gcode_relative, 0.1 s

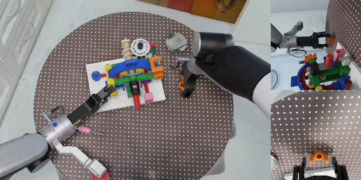R 506 -127 38, -1 12 -99, -100 -5 0, 60. L 435 82 122, 70 -70 -13, -3 15 -99, 16. Camera 123 -6 1075, 32 2 -95, 6 -100 0

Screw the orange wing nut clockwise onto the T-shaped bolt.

T1 G91 G1 X-0.2 Y0.2 Z-1.7 A0.0 B0.0 C0.0 S56.3
T2 G91 G1 X0.0 Y0.0 Z0.0 A0.0 B0.0 C0.0 S0.0
